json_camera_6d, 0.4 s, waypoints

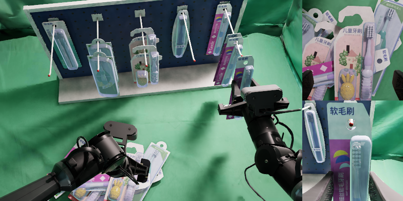R 232 -39 765, -10 -73 68, 99 -11 3, 40. L -76 173 792, 6 30 95, 98 18 -12, 98. Camera 908, -2 -49 -87
{"right": {"position": [0.232, -0.039, 0.765], "rotation": [-0.056, -0.677, -0.734, 0.993, -0.113, 0.028], "gripper": 0.040}, "left": {"position": [-0.076, 0.173, 0.792], "rotation": [0.204, -0.939, 0.278, 0.977, 0.178, -0.117], "gripper": 0.098}}

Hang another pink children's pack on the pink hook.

{"right": {"position": [0.232, -0.039, 0.765], "rotation": [-0.056, -0.677, -0.734, 0.993, -0.113, 0.028], "gripper": 0.029}, "left": {"position": [-0.070, 0.195, 0.852], "rotation": [0.233, -0.895, 0.380, 0.971, 0.197, -0.132], "gripper": 0.099}}
